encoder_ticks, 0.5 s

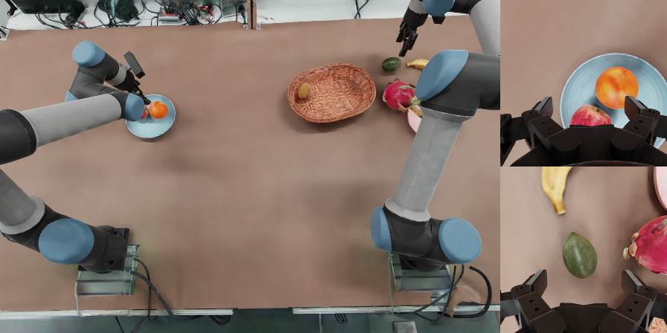R joints -192 -43 57 -92 -91 86, 749 -554 120, -21 3 -98, -97 15 21, 85. L joints -201 -73 119 -150 -95 38, 559 436 116, 21 -17 -96, -85 -53 -9, 85. Camera -101 4 1053, 36 3 -93, 0 -100 -3
-139,1561,2693,1006,1018,3032,85,-234,1212,3401,339,963,2477,85

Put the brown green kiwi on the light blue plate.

-139,1561,2693,1006,1018,3032,85,-381,1380,3118,453,985,2528,85
